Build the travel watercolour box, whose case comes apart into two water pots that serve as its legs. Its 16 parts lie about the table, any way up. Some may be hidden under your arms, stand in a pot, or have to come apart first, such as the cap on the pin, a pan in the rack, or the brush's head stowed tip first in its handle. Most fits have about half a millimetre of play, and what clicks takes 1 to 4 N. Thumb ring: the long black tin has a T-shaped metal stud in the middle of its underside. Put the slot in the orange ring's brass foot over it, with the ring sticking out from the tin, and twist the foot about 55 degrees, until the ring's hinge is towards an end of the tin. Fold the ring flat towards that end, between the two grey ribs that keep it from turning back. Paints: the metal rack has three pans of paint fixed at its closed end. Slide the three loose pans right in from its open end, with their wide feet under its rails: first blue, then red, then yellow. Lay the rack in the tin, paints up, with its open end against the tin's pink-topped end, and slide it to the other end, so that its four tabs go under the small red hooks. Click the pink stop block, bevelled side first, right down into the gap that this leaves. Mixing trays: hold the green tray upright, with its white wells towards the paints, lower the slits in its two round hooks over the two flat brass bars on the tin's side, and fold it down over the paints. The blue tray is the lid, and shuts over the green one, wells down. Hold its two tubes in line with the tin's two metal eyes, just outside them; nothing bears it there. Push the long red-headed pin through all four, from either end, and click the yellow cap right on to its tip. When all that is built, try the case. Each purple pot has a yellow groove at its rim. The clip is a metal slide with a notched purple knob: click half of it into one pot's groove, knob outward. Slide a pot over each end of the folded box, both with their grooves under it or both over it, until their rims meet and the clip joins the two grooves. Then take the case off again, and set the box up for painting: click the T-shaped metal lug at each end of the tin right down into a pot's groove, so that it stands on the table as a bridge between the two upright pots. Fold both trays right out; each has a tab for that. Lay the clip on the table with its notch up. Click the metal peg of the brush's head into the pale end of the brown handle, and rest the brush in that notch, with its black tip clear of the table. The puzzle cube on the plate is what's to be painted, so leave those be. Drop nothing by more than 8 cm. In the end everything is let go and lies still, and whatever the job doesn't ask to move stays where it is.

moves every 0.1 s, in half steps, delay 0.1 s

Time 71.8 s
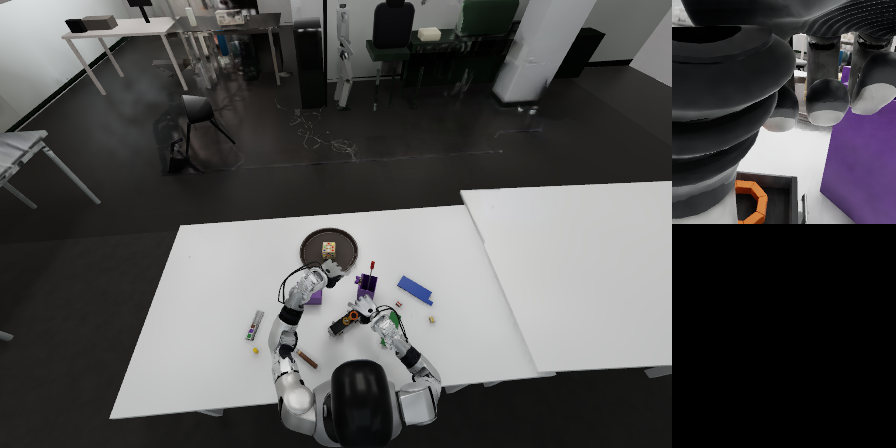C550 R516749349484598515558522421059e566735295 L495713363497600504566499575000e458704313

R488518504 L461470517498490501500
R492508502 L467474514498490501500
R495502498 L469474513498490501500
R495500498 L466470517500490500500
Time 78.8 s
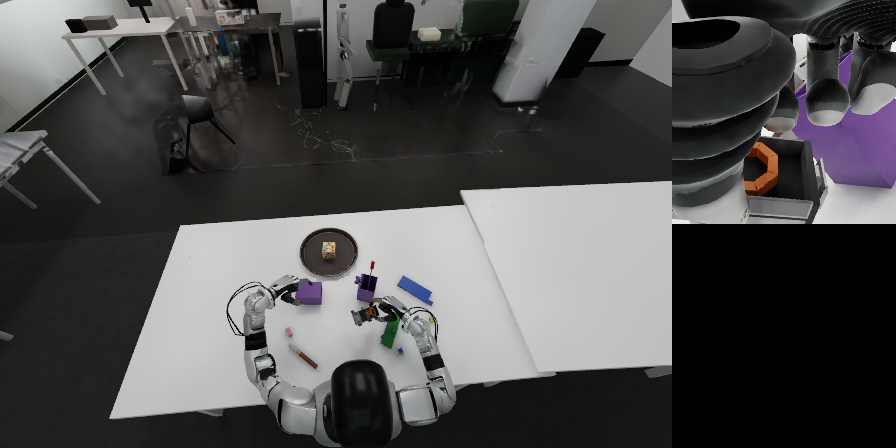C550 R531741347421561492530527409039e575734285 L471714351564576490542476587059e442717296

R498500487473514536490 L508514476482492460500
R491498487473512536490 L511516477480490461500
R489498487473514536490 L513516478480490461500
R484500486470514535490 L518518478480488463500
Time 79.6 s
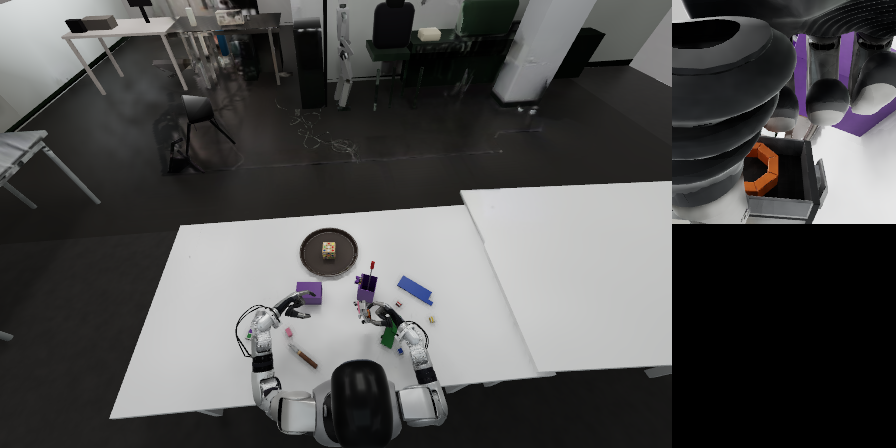C550 R527740344402520496505504400039e568740277 L476722344591538486520487597059e446731284

R448504477465510528490 L539524483470486470500
R438506475467508528490 L552528483469488473500
R433506473468506525490 L560528486467488474500
R452506479478502515490 L542520490476494483500
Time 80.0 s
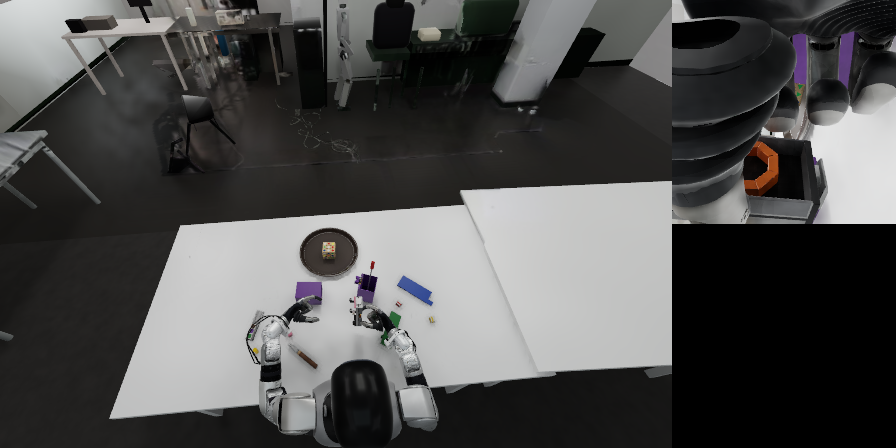C550 R518739342400502503497486401039e562743274 L483726342598520490509502600059e450735279

R462506481485500510490 L538516492480496487500
R465506484488500508490 L539516494484498490500
R462504483488498508490 L545516491484498490500
R467504483491496504490 L538516492487498491500
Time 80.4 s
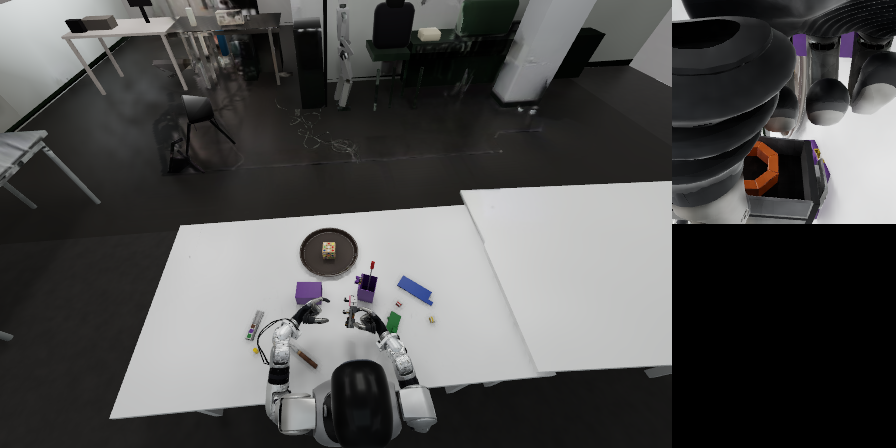C550 R513739341400496507494478403039e557744273 L490728342599511492506512599059e454738278

R475504486493496504490 L525514492490498494500
R483502488 L521512494494500496500
R487502491 L521510494495500498500
R488502490 L523508493
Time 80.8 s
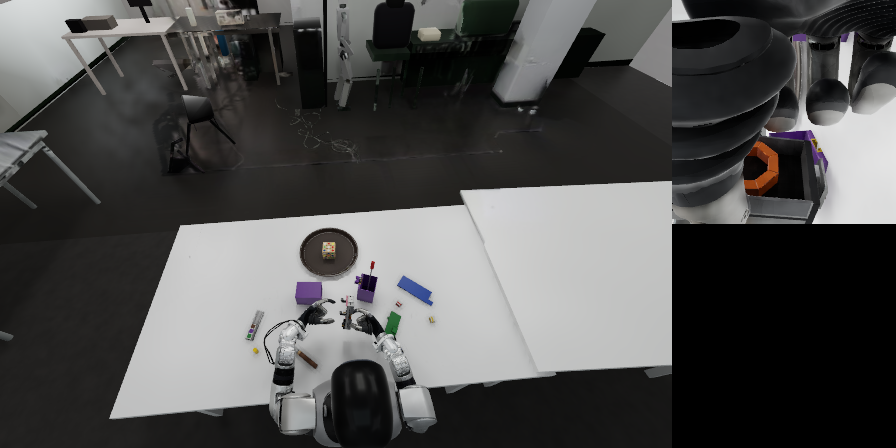C550 R511739340400495507494474403039e556745273 L494729342599507493506517598059e456739278

R488502490 L521506494495500498500
R488502490 L521506494
R492502493 L521506494
R496502496 L516504492
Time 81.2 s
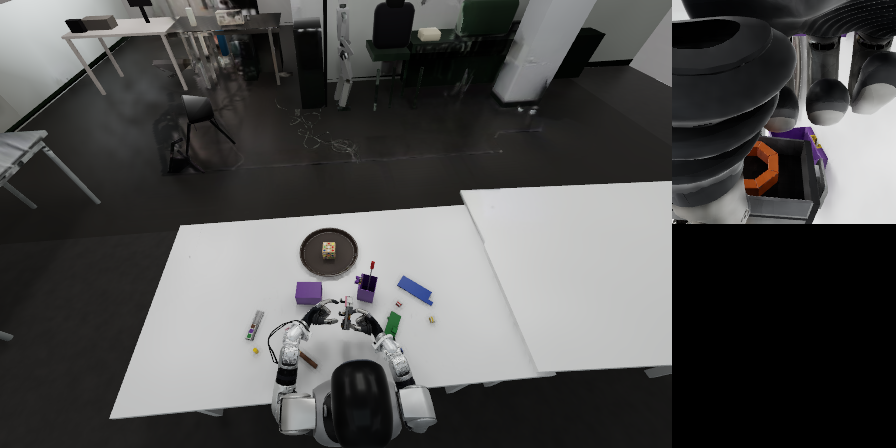C550 R510739339400495506495474404039e555745273 L497730342600507494505519598059e458739278

R498502496 L510504493
L505502493
L505502493
L505502493
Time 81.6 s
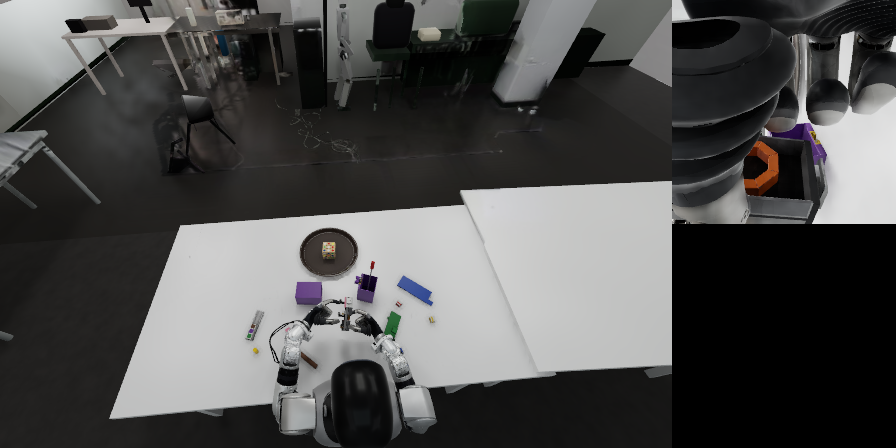C550 R509739339400495505496474404039e555745273 L498730342600507494505519598059e458740278

L505502493
L504504496
L503504496
hold
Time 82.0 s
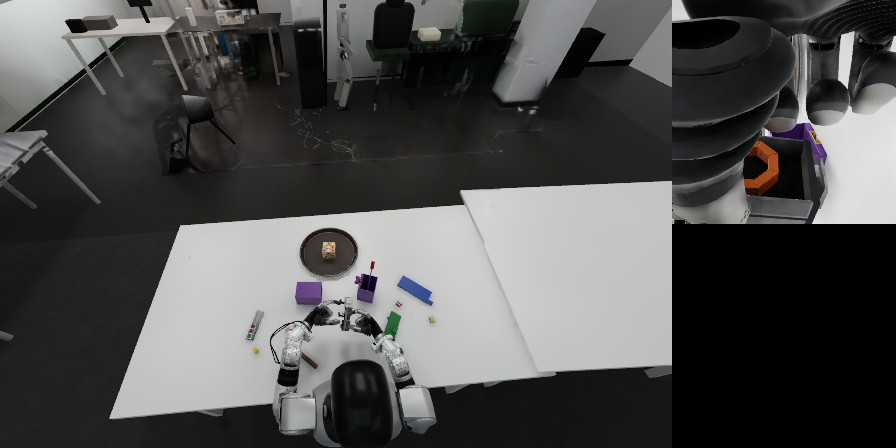C550 R509739339400494505496474404039e555745273 L499730341600506493506519598059e459740278

hold
hold
hold
L509500500
L516500501499498498500
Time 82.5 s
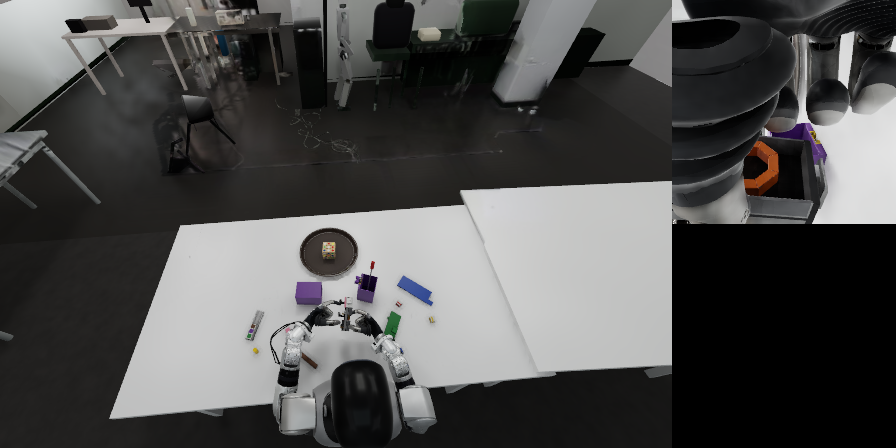C550 R509739339400494505496474404039e555745273 L499730341600506493506519598059e459740278

L520500499
L515500499
L514502497
L515502499
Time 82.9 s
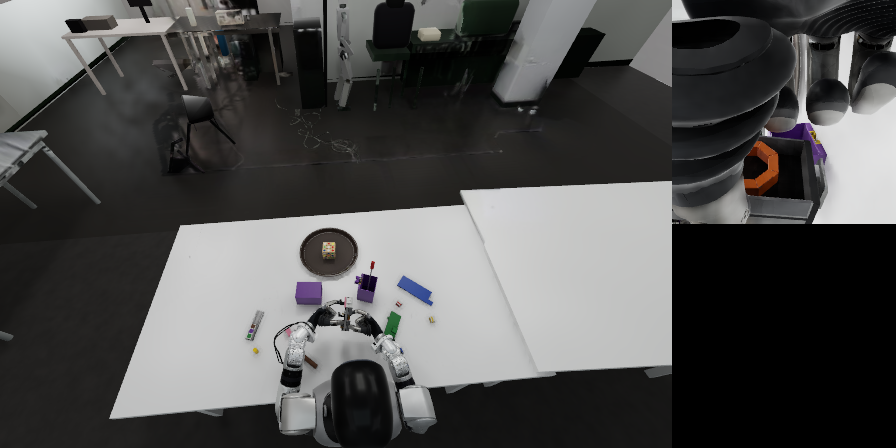C550 R509739339400494505496474404039e555745273 L502730341600505494505519598059e460740278

L517502498
L513502500
L509502500
L504500500
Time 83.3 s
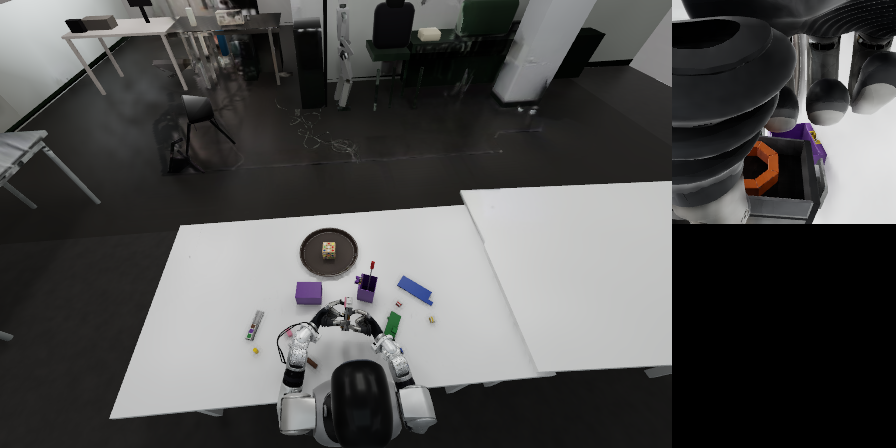C550 R509739339400494505496474404039e555745273 L504730341600506494505520598059e462741278

L503500501500500500460
L500500500500500500460
L500500500500502500463
L502500499500502500464
